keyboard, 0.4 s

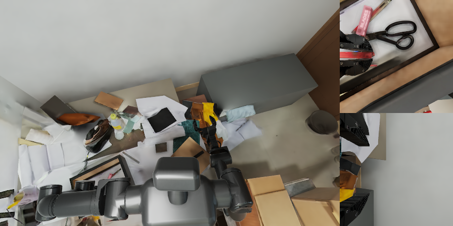R 220 1148 478, -21 24 95, 97 -3 22, 105. L -465 1364 -23, 9 100 -1, -4 0 -100, 16. Camera 1394, -1 91 41, 100 1 0

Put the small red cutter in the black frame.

L> f4 s1 z14
